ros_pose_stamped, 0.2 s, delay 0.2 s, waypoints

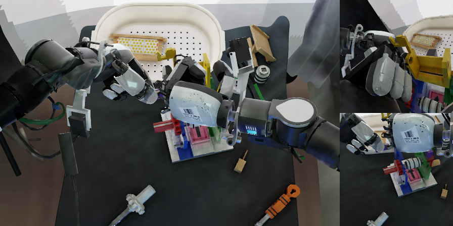R 507 16 177, 82 14 -55, 17 -99 1, 78, tips 9 125 82, 13 20 89, 20 76 14, 36 76 4, 53 77 -6. L 467 95 125, 6 -97 -25, 67 22 -71, 18, tips 43 -92 60, 38 -47 63, 22 -65 6, 36 -66 -10, 51 -64 -22. Camera 148 15 843, 36 5 -93, 8 -100 -2
right_pose: {position: {x: 0.5066, y: 0.0156, z: 0.1773}, orientation: {x: -0.877, y: -0.079, z: -0.472, w: 0.036}}
right_gripper: {position: 0.0776}
right_thumb: {thumb_x: 0.0086, thumb_y: 0.1247, thumb_z: 0.0820}
right_index: {index_x: 0.0129, index_y: 0.0200, index_z: 0.0886}
right_middle: {middle_x: 0.0200, middle_y: 0.0761, middle_z: 0.0137}
right_ring: {ring_x: 0.0359, ring_y: 0.0763, ring_z: 0.0041}
right_little: {little_x: 0.0528, little_y: 0.0767, little_z: -0.0058}
left_pose: {position: {x: 0.4670, y: 0.0954, z: 0.1253}, orientation: {x: 0.266, y: 0.743, z: -0.565, w: 0.242}}
left_gripper: {position: 0.0176}
left_thumb: {thumb_x: 0.0429, thumb_y: -0.0920, thumb_z: 0.0600}
left_index: {index_x: 0.0379, index_y: -0.0474, index_z: 0.0625}
left_middle: {middle_x: 0.0221, middle_y: -0.0653, middle_z: 0.0059}
left_ring: {ring_x: 0.0360, ring_y: -0.0660, ring_z: -0.0100}
left_little: {little_x: 0.0510, little_y: -0.0643, little_z: -0.0223}

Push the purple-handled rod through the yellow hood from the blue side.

right_pose: {position: {x: 0.4720, y: -0.0339, z: 0.2150}, orientation: {x: -0.871, y: -0.083, z: -0.482, w: 0.042}}
right_gripper: {position: 0.0486}
right_thumb: {thumb_x: 0.0118, thumb_y: 0.1129, thumb_z: 0.0820}
right_index: {index_x: 0.0150, index_y: 0.0327, index_z: 0.0879}
left_pose: {position: {x: 0.4672, y: 0.0959, z: 0.1250}, orientation: {x: 0.265, y: 0.745, z: -0.563, w: 0.240}}
left_gripper: {position: 0.0000}
left_index: {index_x: 0.0379, index_y: -0.0475, index_z: 0.0625}
